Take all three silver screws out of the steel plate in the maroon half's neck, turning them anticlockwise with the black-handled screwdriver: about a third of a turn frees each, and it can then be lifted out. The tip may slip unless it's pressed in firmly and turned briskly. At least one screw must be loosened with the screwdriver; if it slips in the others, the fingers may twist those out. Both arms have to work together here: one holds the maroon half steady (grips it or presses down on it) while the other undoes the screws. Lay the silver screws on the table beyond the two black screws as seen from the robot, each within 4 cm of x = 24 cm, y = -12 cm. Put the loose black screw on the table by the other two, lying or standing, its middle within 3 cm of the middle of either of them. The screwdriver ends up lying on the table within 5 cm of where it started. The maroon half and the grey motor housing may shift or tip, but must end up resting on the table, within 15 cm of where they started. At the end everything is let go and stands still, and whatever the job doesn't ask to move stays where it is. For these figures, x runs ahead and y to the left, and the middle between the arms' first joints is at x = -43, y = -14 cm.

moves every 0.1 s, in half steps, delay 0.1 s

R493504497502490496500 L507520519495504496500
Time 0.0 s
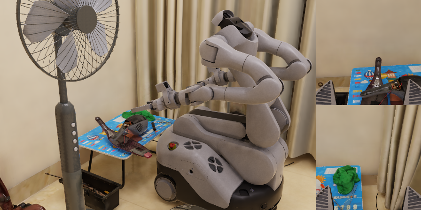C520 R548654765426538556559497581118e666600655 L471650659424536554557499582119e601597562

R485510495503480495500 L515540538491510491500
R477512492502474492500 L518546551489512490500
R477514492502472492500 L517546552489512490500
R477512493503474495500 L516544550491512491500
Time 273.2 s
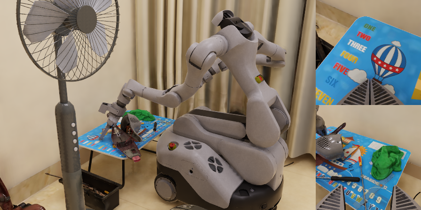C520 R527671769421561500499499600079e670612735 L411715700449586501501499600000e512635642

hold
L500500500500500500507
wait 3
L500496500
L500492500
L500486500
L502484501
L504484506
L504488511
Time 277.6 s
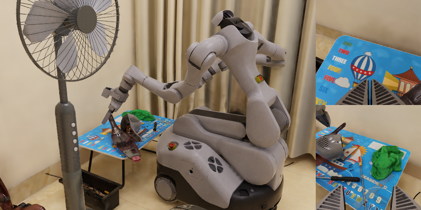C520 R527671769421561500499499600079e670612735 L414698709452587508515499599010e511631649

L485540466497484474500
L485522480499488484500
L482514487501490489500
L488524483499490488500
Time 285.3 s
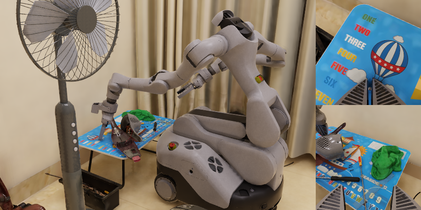C520 R527671769421561500499499600079e670612735 L410716700469595501501500600000e497621649

hold
L504502500
L506502501
L506502501500500500507
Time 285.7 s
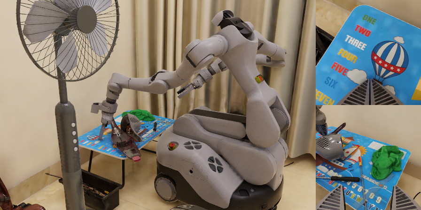C520 R527671769421561500499499600079e670612735 L410716700469595501501499600000e497621649

L505502503
L504502502
hold
hold
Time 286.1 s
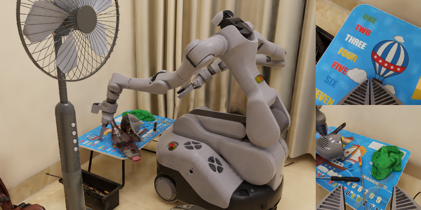C520 R527671769421561500499499600079e670612735 L410716700469595501501499600000e497621649

L502502501500500500514
L502502501500500500507
L502502501500500500506
hold
hold
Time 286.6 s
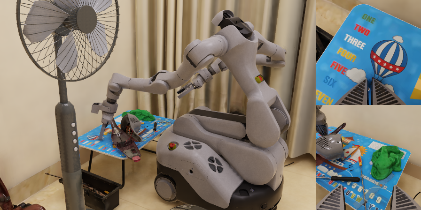C520 R527671769421561500499499600079e670612735 L410716700469595501501499600005e497621649

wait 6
L501496498
L501492498
L501490498
L500488500
L500492500500500496500
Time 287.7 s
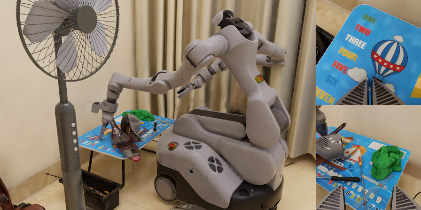C520 R527671769421561500499499600079e670612735 L411715700469595501501499600005e497621650

L500494500501500489500
L494492499501500489500
L490490498501498489500
L489492499501498494500
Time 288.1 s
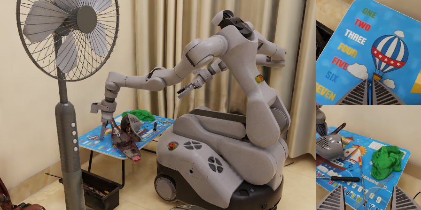C520 R527671769421561500499499600079e670612735 L413716700477597501502500600005e492617649

L487488500
L490492502
L493496501
L493496501
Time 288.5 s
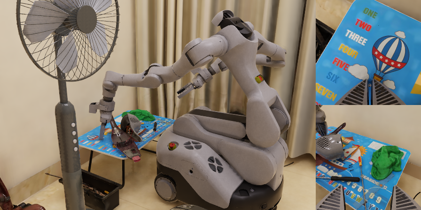C520 R527671769421561500499499600079e670612735 L412715700479598501501499600005e488613648

L493496501
L496496500
L496498500
hold
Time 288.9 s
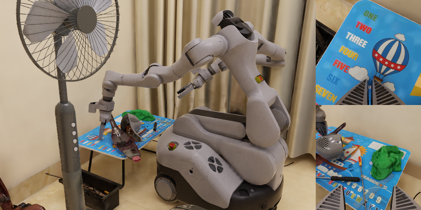C520 R527671769421561500499499600079e670612735 L411715700478598501501499600005e488613648

hold
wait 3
L497500496
L499504497
L499506497
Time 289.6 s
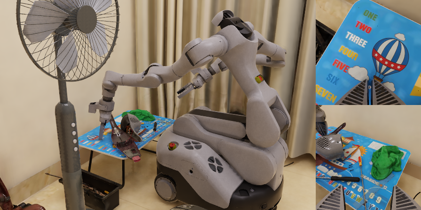C520 R527671769421561500499499600079e670612735 L411715700478598501501499600005e488612648

L501508498
L501506498
hold
L501502498
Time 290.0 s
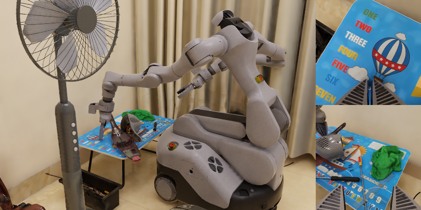C520 R527671769421561500499499600079e670612735 L411716700478598501501499600005e488612647

L501504498
L501504498
L501504498
L501504498
hold
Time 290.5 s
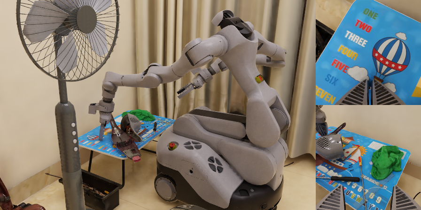C520 R527671769421561500499499600079e670612735 L411717700478598501501499600005e487612647

hold
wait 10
L500500500500500500508
L500498500500500500508
L499498497500500500505
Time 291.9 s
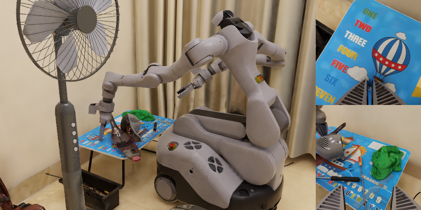C520 R527671769421561500499499600079e670612735 L411717700478598501501499600009e487612647

hold
L504502500
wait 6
L500502500
hold
hold
hold
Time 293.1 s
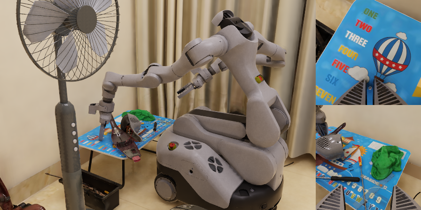C520 R527671769421561500499499600079e670612735 L411717699478598501501499600011e487612647

hold
hold
L500502500500500500489
L500502500500500500488
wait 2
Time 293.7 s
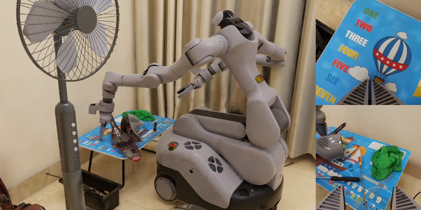C520 R527671769421561500499499600079e670612735 L411717699478598501501499600001e487612647

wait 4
L497500501
L497498501
L497496501
L497494501
L499494502
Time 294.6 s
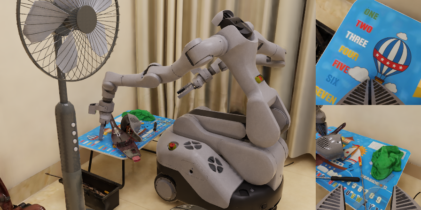C520 R527671769421561500499499600079e670612735 L411716699478598501501499600001e487612647

L499496502
L499496502
L496494500e500496504
L494496499
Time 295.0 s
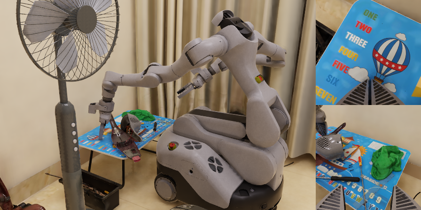C520 R527671769421561500499499600079e670612735 L410716699478598501501500600001e487611647

L496496509
L496496505
L492496498
L495498497
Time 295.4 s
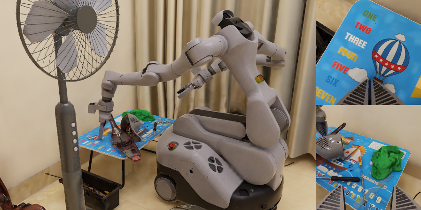C520 R527671769421561500499499600079e670612735 L410716700479598501502499600001e486610648

L496498498
L496498500
hold
hold
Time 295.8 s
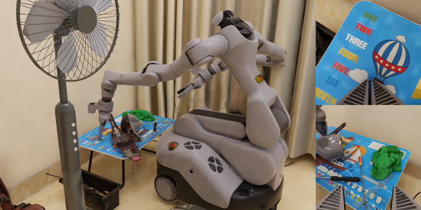C520 R527671769421561500499499600079e670612735 L410715700479598501501499600001e486610648

L496498498
hold
hold
hold
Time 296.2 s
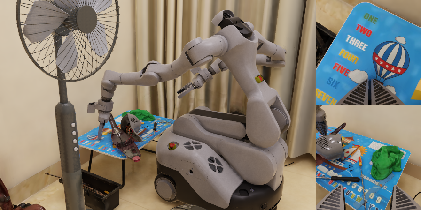C520 R527671769421561500499499600079e670612735 L409715699478598501501499600001e487610648

hold
L504498502
L505494504
L508492511500502504500
L513492515499506506500
L520500518499508506500
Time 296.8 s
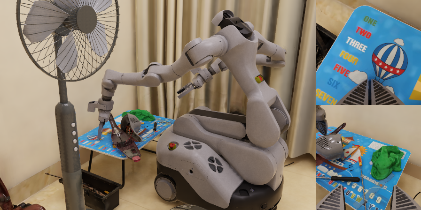C520 R527671769421561500499499600079e670612735 L409713700476597501502499600001e489613649

L517502515501508507500
L516502514501506507500
L514504509500506504500
L511502510500506504500
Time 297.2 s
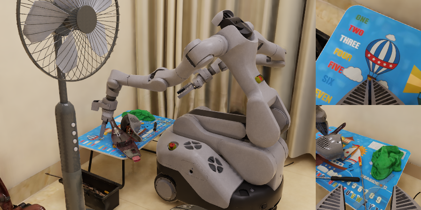C520 R527671769421561500499499600079e670612735 L412713703471596503507499600001e497620651

L509500509499506506500
L513500510499506506500
L510500507
L507502503
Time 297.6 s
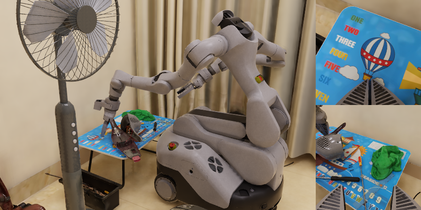C520 R527671769421561500499499600079e670612735 L413713704468595504509499600001e500622652

L503500504
L500498504
L500498504
L498498504
L498498504
hold
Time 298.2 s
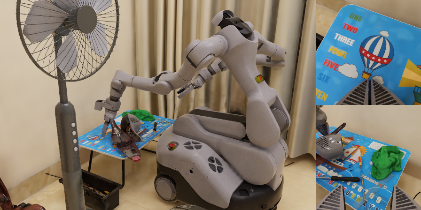C520 R527671769421561500499499600079e670612735 L414713704468595504510499599001e501623652

hold
hold
hold
hold
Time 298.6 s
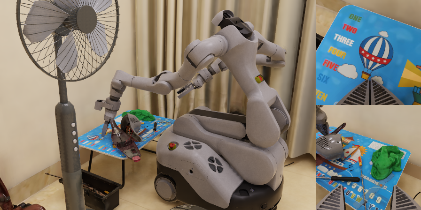C520 R527671769421561500499499600079e670612735 L414713705468595504510499599000e501623652

hold
hold
hold
L501500498500500500540
L501500498500500500540
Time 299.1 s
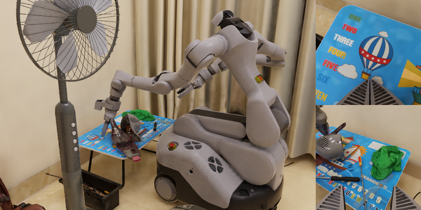C520 R527671769421561500499499600079e670612735 L414713705468595504510499599011e501623652

L501500498500500500529
L503502499501500498506
hold
hold
